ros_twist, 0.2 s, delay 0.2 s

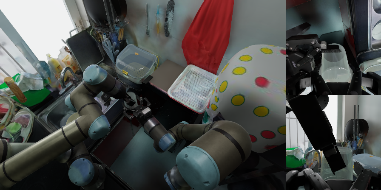R 317 42 509, 84 54 0, 54 -84 0, 84. L 311 39 530, 23 -35 -91, 84 55 0, 63. Camera -156 -14 1229, 57 -2 -82, -7 -100 -3

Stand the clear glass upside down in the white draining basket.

right_twist: {linear: {x: -0.089, y: -0.061, z: 0.001}, angular: {x: -0.09, y: 0.14, z: 0.02}}
right_gripper: {position: 0.087}
left_twist: {linear: {x: 0.000, y: 0.000, z: 0.000}, angular: {x: 0.00, y: 0.00, z: 0.00}}
left_gripper: {position: 0.023}
